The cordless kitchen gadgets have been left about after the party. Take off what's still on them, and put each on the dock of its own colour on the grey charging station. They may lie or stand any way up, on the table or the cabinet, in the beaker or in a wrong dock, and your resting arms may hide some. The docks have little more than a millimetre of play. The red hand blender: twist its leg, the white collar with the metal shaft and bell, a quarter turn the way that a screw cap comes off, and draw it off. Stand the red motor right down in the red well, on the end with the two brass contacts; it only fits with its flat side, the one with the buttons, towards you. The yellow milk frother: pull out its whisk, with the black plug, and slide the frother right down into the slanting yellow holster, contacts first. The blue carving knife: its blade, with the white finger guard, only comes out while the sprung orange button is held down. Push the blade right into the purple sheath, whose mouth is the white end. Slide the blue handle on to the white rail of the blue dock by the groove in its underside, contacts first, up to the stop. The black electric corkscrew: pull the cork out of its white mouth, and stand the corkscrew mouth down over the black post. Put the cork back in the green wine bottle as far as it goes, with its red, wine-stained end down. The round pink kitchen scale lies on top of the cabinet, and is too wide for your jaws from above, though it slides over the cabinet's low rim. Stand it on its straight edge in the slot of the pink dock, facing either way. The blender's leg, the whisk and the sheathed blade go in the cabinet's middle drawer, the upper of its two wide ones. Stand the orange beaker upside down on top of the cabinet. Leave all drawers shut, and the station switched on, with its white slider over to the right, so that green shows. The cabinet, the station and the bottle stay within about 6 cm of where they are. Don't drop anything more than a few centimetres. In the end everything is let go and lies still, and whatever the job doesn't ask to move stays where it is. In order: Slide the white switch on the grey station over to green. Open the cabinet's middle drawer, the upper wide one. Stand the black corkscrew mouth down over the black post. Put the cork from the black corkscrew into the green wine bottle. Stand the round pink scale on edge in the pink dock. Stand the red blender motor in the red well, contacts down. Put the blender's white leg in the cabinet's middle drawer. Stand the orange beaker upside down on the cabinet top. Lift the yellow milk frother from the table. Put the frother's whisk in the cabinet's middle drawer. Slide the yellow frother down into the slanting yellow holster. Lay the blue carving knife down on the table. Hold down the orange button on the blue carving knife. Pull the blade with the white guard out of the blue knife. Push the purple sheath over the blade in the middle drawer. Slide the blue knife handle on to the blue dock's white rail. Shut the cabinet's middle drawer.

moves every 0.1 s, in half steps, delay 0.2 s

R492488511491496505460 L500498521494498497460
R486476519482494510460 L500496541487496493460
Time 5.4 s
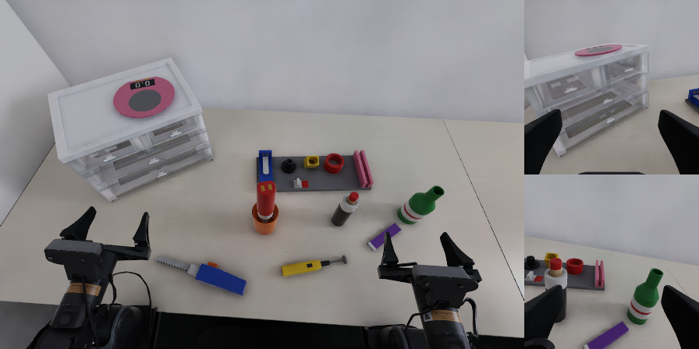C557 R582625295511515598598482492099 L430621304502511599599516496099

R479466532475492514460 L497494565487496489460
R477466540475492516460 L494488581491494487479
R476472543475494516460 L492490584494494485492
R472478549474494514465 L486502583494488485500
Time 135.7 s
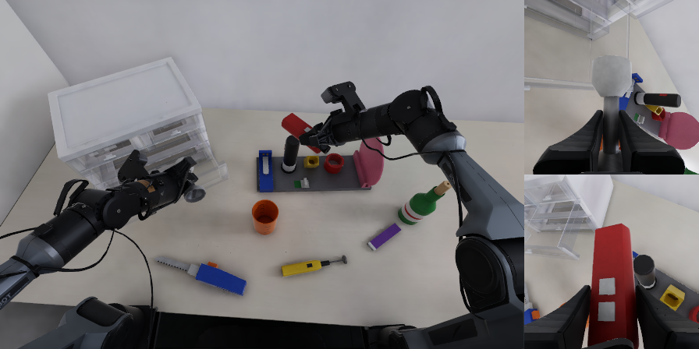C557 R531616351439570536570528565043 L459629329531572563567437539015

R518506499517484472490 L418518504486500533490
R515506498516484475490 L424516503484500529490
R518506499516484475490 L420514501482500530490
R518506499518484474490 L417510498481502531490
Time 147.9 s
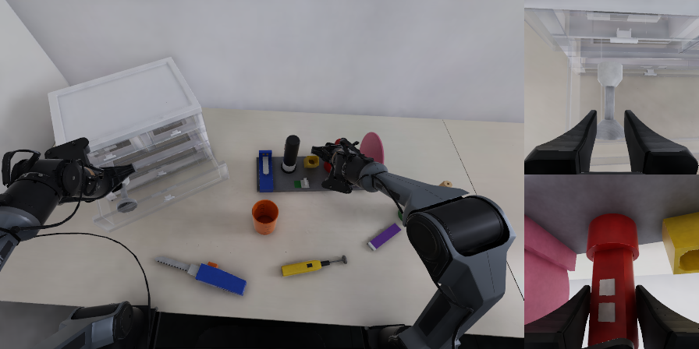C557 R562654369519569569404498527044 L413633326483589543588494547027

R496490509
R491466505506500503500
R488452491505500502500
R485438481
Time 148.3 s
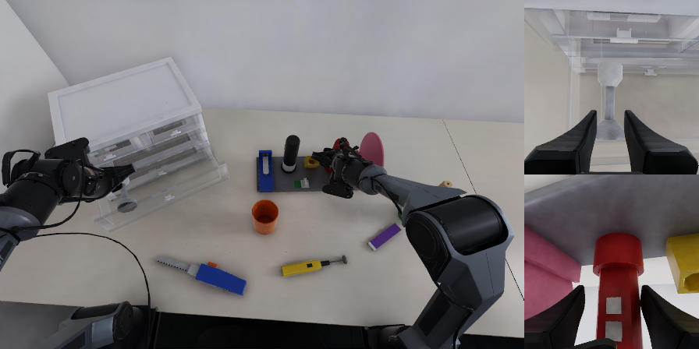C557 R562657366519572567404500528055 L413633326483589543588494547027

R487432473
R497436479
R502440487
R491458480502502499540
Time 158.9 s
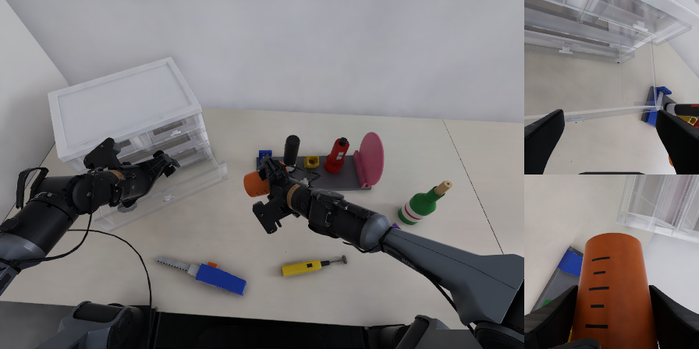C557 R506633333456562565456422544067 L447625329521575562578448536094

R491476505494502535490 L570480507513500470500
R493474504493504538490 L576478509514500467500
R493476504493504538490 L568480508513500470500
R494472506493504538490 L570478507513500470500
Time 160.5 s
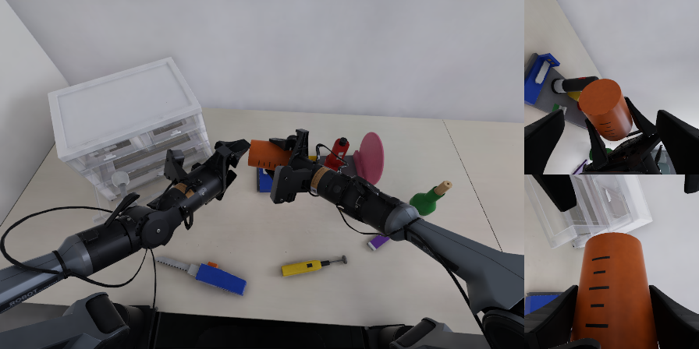C557 R508618341434533567514418555067 L492610331556529578532406512094

R496492502495500516490 L516502509503496496500
R496490502494500519490 L517502511503496496500
R496492502494500519490 L518500513504496495500
R495490503495498521490 L518498513505496497500
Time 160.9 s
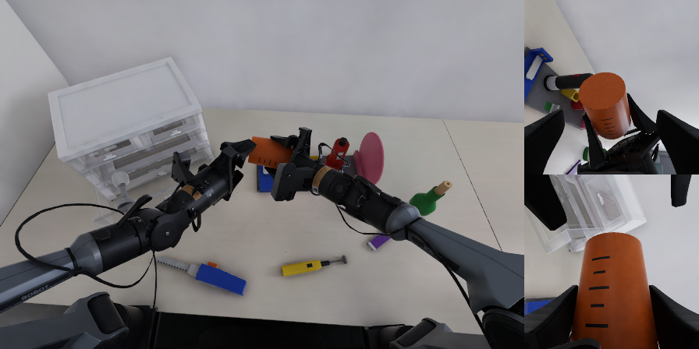C557 R508617342433531568520419556067 L495610331556527578529405511094

R495492503494498519490 L518498513504496495500
R496494500495498516490 L514498508
R494498497497498511490 L507500508
R494500497498498508490 L504502507
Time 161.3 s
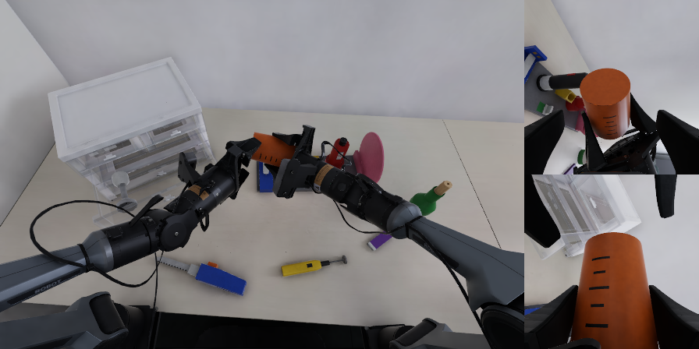C557 R509616343432527568525422557067 L498610332556524579527404510094

R493500495498498508490 L504502507
R493500495498498508490 L503502505
R494502497498498505490 L501502506
R496502497 L502502504
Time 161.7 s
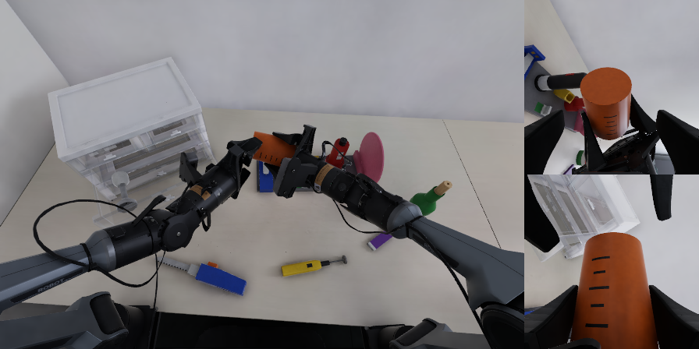C557 R508615342432526568527422557067 L498610332556524579527404510094

hold
hold
hold
hold
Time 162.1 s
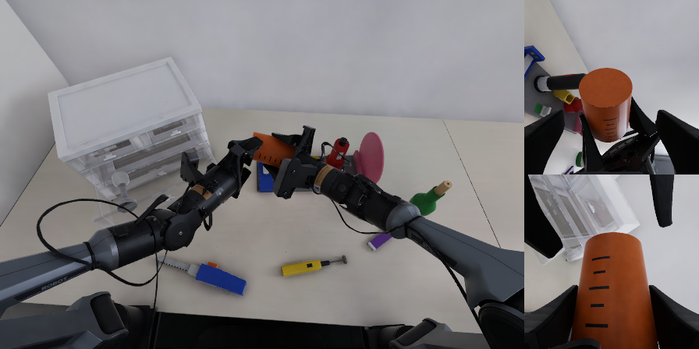C557 R508616342431526567527423557067 L498610333556523580527404510094

L509504516502502499500
L515506528504502498500
L514506526
L512502525
L510500522504500498500
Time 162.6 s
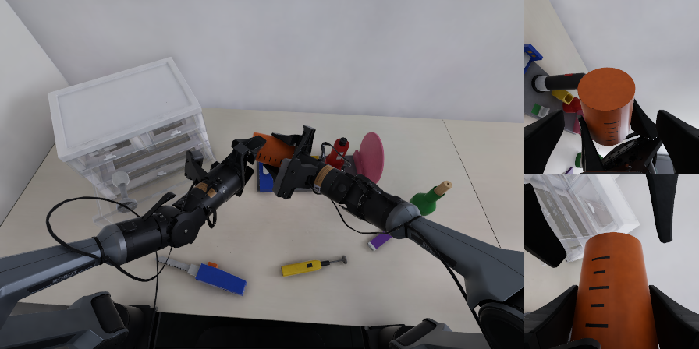C557 R508616342431526567527423557067 L501611335556523579526404509094

L510502522
L508502518
L507502517
L506500515
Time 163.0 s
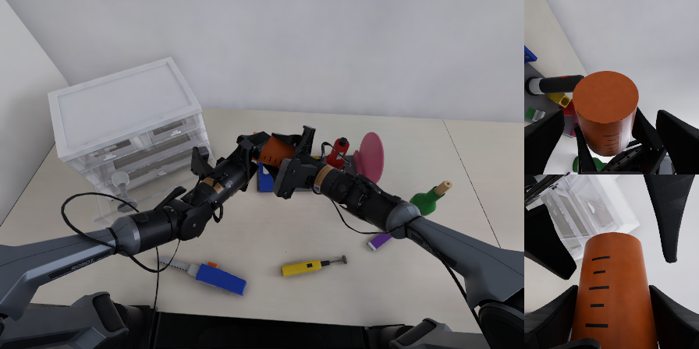C557 R508616342431526567527423557067 L503612338557522580525404508094

L507500517
L507500517
L502500512
L499500507
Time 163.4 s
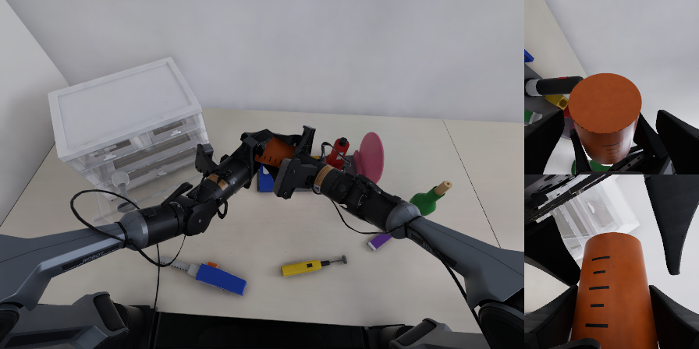C557 R508616342431526567527423557067 L505612341557522580525404508094

L497498504
L497498504502500499460
L497498504502500499460
L496498505502500499460
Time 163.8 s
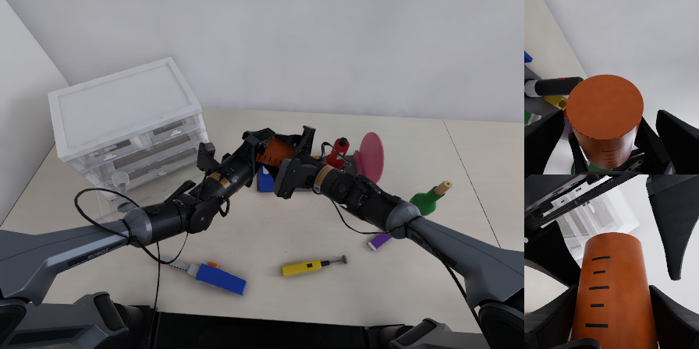C557 R508616342431526567527423557067 L505613341557522580525404508080

L496492502504500498460
L496492502502500499460
L496492502502500499460
L496494502
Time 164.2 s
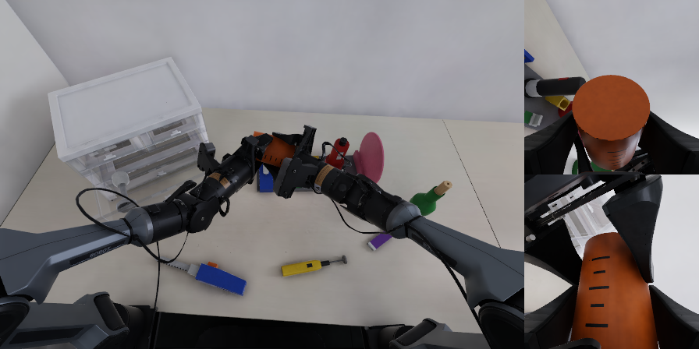C557 R508615342431525568528423557067 L505613342557522579525404509064

L496494502
L498494501
L498494501
L498494501
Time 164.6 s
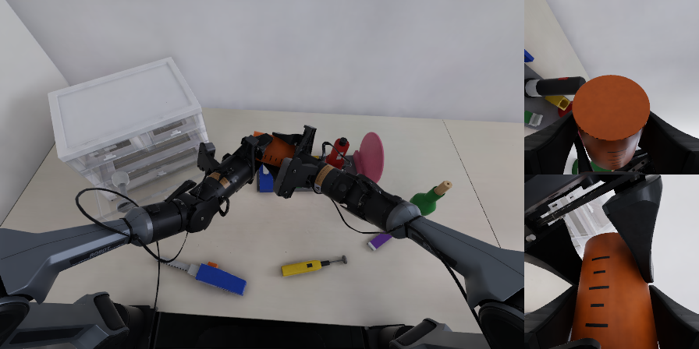C557 R508615342431525568528423557067 L505613342557522579525404509064

L498496501
L498496501
L498496501
L498496501
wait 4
R500502500500500500522
R500502500500500500522
R500502500500500500518
L504506495
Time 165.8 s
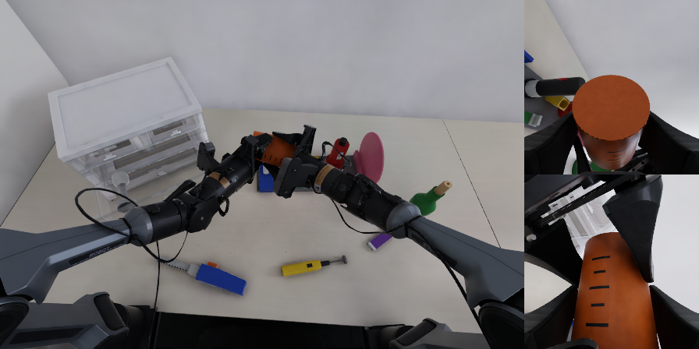C557 R508615342431525568528423557085 L504612342556521580525403507064

R509496491 L506510494
R519490480 L506510494
R531486469 L505508497
R539482463 L504506498
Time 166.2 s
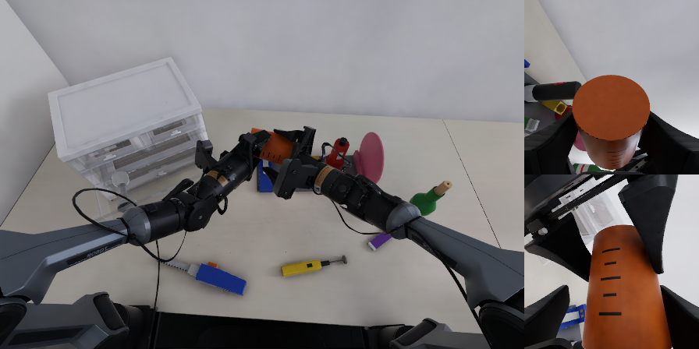C557 R509616341431526568528423558087 L504612342556520580525403507064

R536482466 L502504499
R532482471
R531484465504504498471 L486498508501500511490
R532484455503510494471 L470492516505500522490
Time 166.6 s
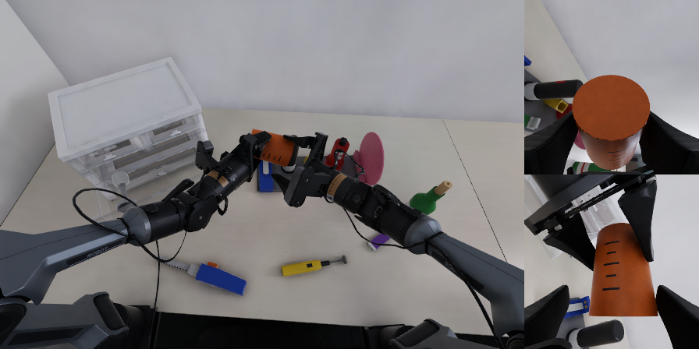C557 R514614336431527568527423558087 L504612342557521580525403507064

R533508448497514486483 L455486527507500530490
R534534445491516480500 L448476533510500535490
R529544452488514479500 L454478528509502534490
R520556457485510476500 L450478530509502536490
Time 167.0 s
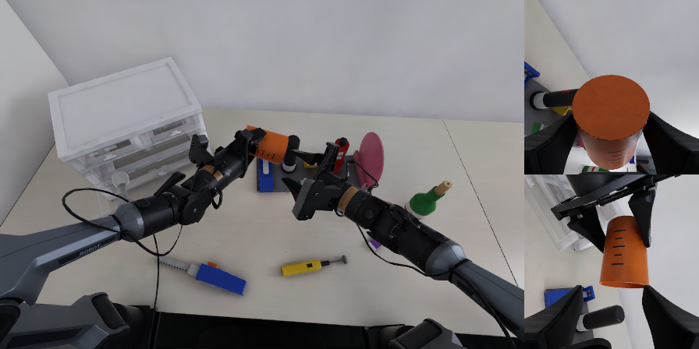C557 R519615327437532571526422558059 L498611346553526581536407506064

R512562459479506475500 L445476533508502539490
R507554467481504478500 L452478529508502535490
R507554464480504477500 L447478532509502536490
R507556459478504473500 L438478537509502541490
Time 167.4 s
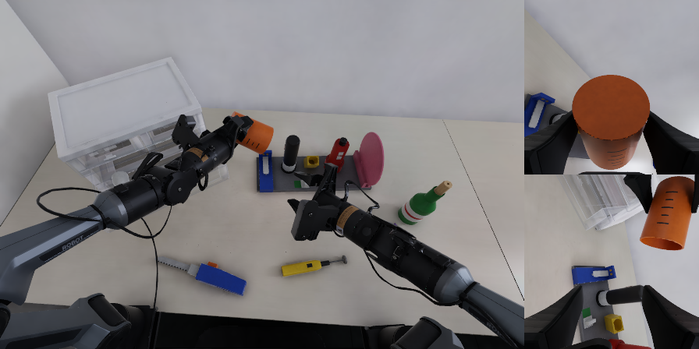C557 R522626320446548569517426565059 L490607352548532582552415503064

R505542468484504479500 L453484526508504535490
R509540467483506477500 L446482530507504537490
R510542465481504474500 L439482534506504540490
R510532472485504476500 L449486528505504534490
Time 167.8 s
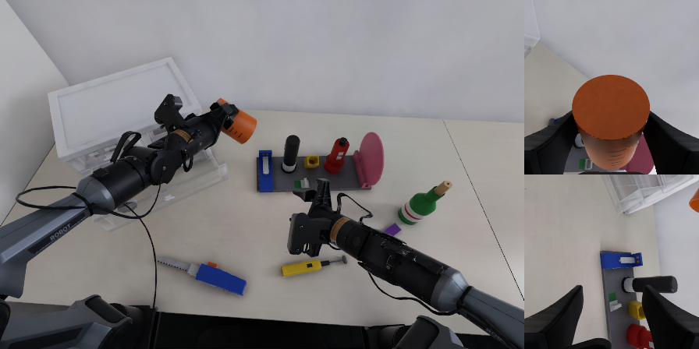C557 R523634313454563563508432573059 L481604357542538582567425500064

R511534474481504478500 L446486530507504533490
R511538471476502477500 L440486533506504536490
R509532475480500481500 L451490527503504530490
R509536470478500480500 L445490533502504533490
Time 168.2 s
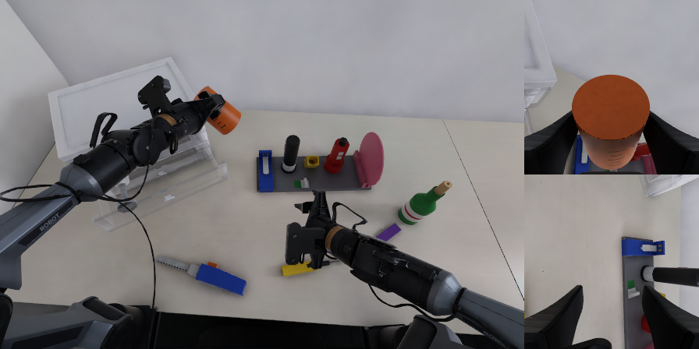C557 R525641308465575556500441581059 L472600362536541584580440495064

R510540469475498480500 L438492537504504537490
R509532475477498483500 L448496531502504533490
R511534474474498482500 L441500535503504535490
R512536473472498481500 L434502538502504537490
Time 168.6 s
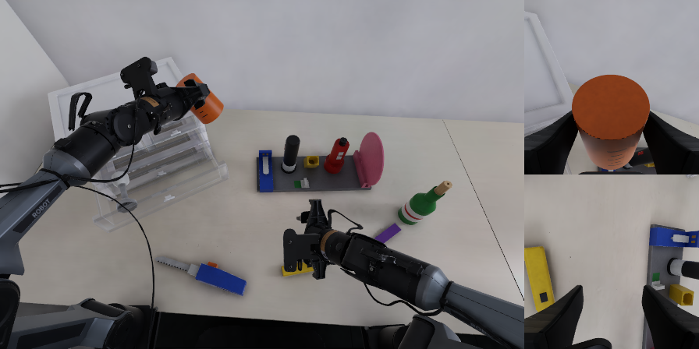C557 R528649302475586544493453588059 L462596368530544585589454492064

R510528476475498484500 L448506533502506533490
R514528476472498483500 L442510536501504536490
R518528474472498481500 L436514542501504536490
R514522481476496486500 L446514534501504531490
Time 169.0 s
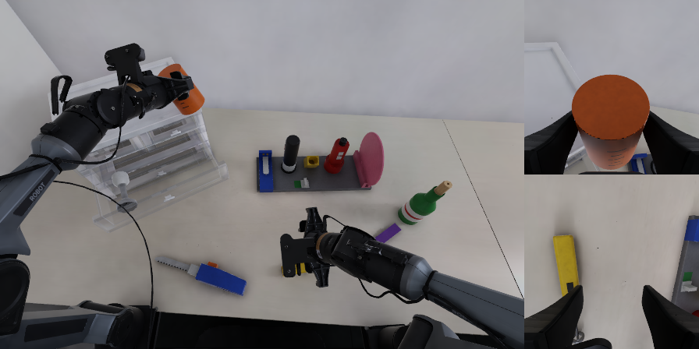C557 R530654297484594530489468594059 L452595374524546586595470490064

R517524477473496485500 L440512536500504534490
R519526476470496482500 L435508540501504536490
R516522480473498485500 L444506535501504531490
R513520479476498486500 L454524528500504525490
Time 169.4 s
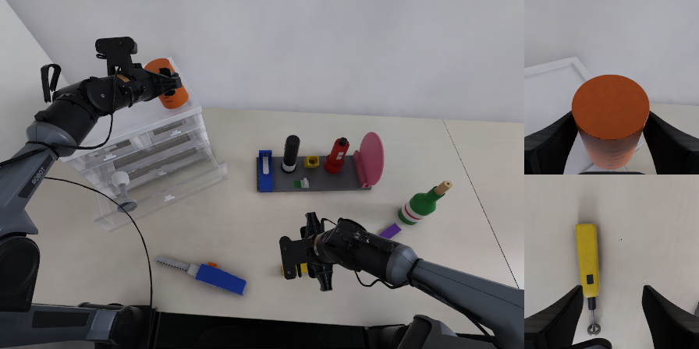C557 R533659293493599515485484597059 L443596380517548586598488487064

R513522479474498487500 L461540521500504521490
R508514486482498492500 L476544515498502513490
R503506494489498497500 L489544509498500505490
L493540504
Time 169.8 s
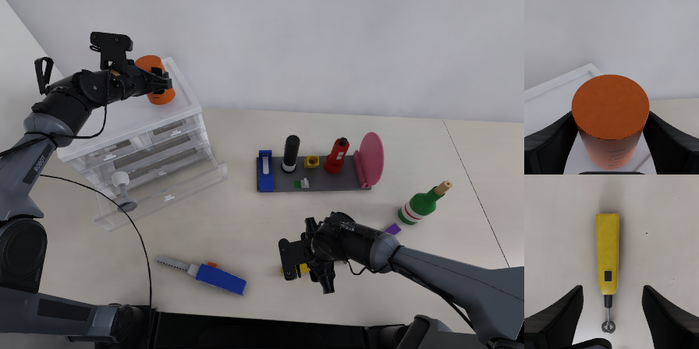C557 R536663289501600502483498599059 L436598384513549586599501484064

R497496504 L496538502
R497496504 L496530502
R497496504 L496524502
R497498504 L498520501
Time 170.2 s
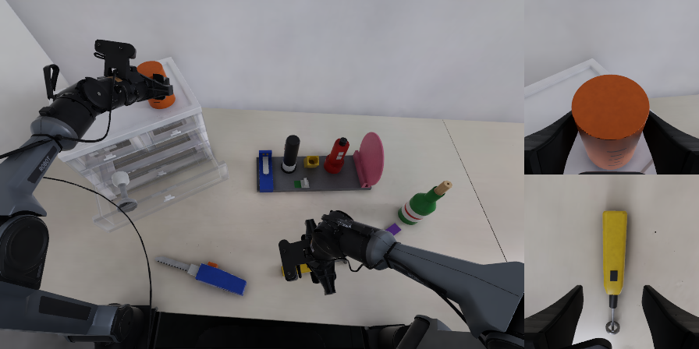C557 R536663289501600501482500598059 L436602384513548587599501485064

L498520501
L497520499496500500514
L496520500496500500514
L498520501496500500512
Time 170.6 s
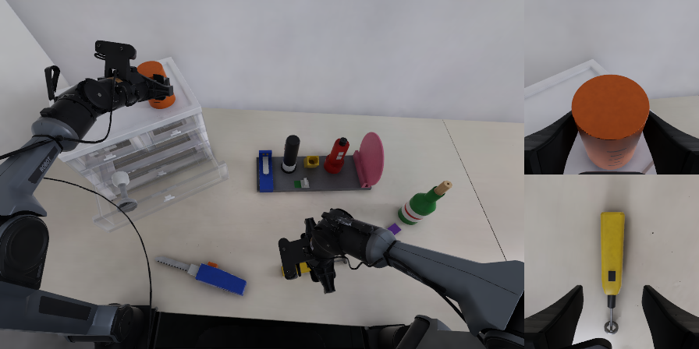C557 R536663290501600500482500598059 L436602384513548587599501485065

L498516501
L500508500
hold
hold
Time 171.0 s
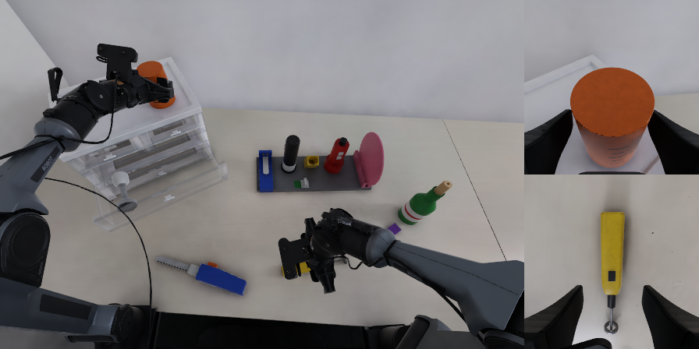C557 R536663290501600500482500598059 L436604384513549586599501485077

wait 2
L497488481
L494478464
L494466460
L498454463
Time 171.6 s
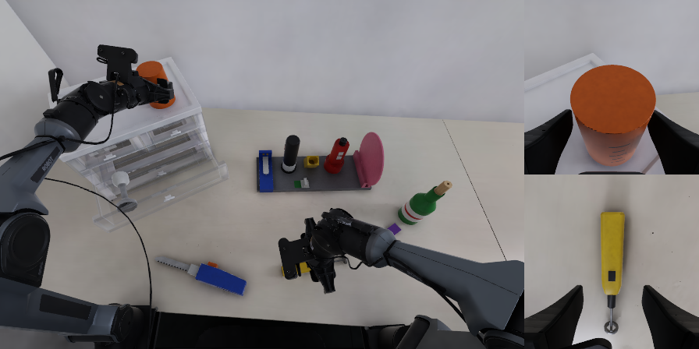C557 R536663290501600500482500598059 L435604383513550586599501485077

L499456469
L500462475
L499464482
L499462489
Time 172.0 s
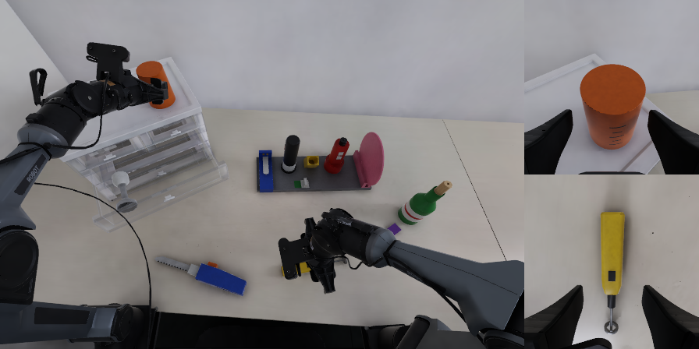C557 R536663290501600500482500598059 L435600378513550585599501485077

L498460492
L499460494
L501460493
L501462493
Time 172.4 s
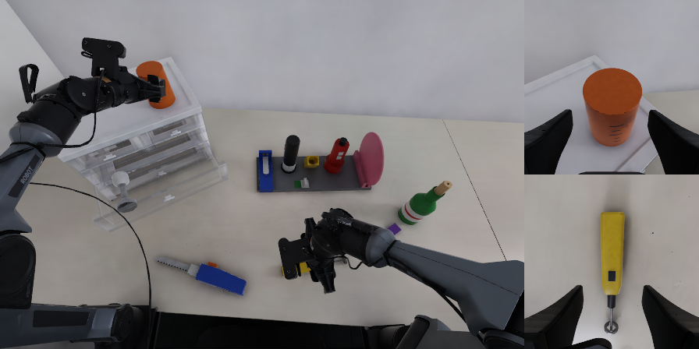C557 R536663290501600500482500598059 L435597378513551585599501485077

L501468493
L501474493
L501478493
L501480493
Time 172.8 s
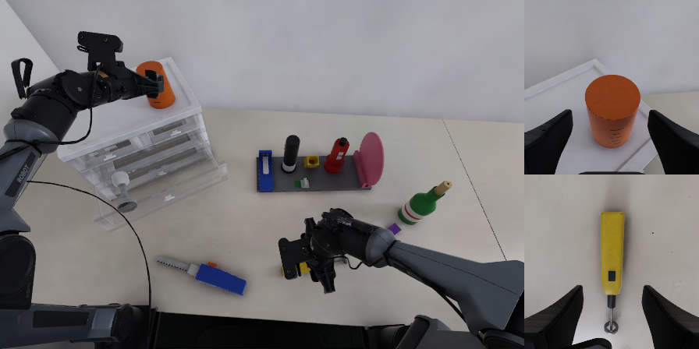C557 R536663290501600500482500598059 L434595378513551585599501485077

L501480493
L501480493
L500482496
L501488497
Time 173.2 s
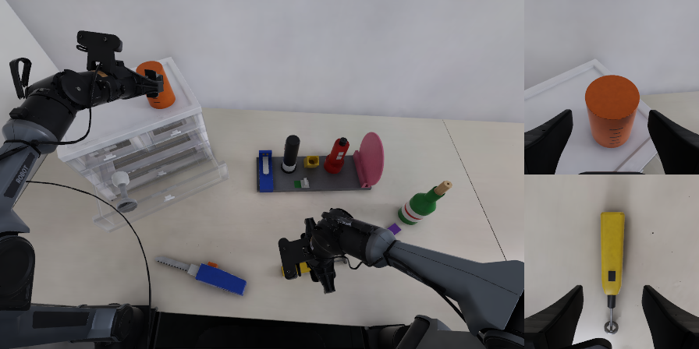C557 R536663290501600500482500598059 L434594377513550585599501485077

L502496499
hold
hold
hold
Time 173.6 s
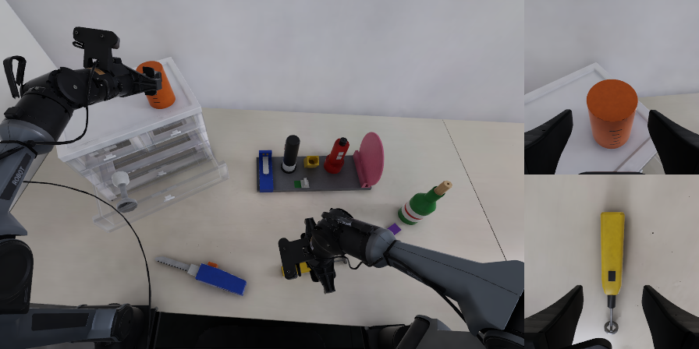C557 R536663290501600500482500598059 L434592377513550586599501485077

R502518499
R504536498
R504550498
R504554498
R502550499
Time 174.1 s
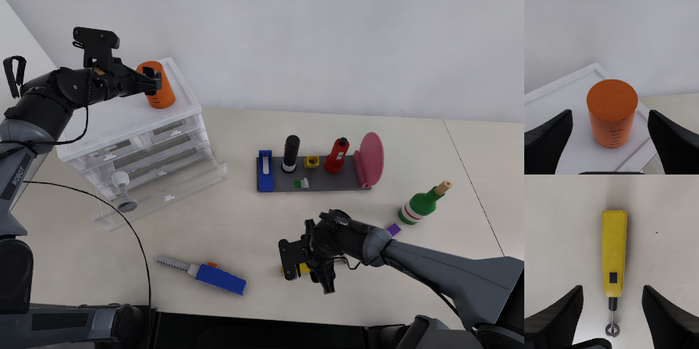C557 R536667289502600499483501598059 L434592377513550586599501485077

R502544499
R502530499
R502516499
R502508499503500501460
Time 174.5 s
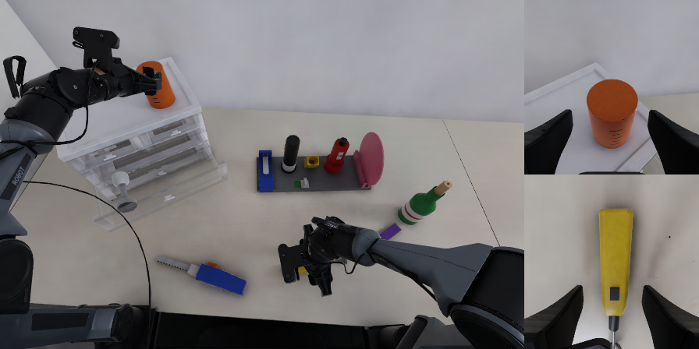C557 R536674289502600499483501598059 L434592377513550586599501485077

R502504499503500501460
R504504498502500499460
R504504498502500499475
R504504498500500500475
